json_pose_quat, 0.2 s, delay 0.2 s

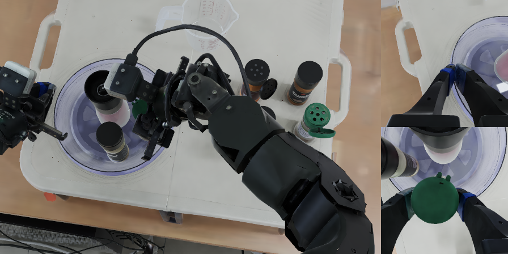R 315 71 101, 7 47 -88, 98 -18 -1, 36. L 345 238 79, 79 -28 -55, -32 -95 1, 0. Camera 58 -42 911, 29 5 -96, 16 -99 0
{"right": {"position": [0.315, 0.071, 0.101], "rotation": [0.161, -0.747, -0.619, -0.183], "gripper": 0.036}, "left": {"position": [0.345, 0.238, 0.079], "rotation": [0.084, 0.868, -0.142, 0.469], "gripper": 0.000}}

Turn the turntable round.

{"right": {"gripper": 0.053}, "left": {"position": [0.344, 0.237, 0.078], "rotation": [0.085, 0.867, -0.146, 0.469]}}
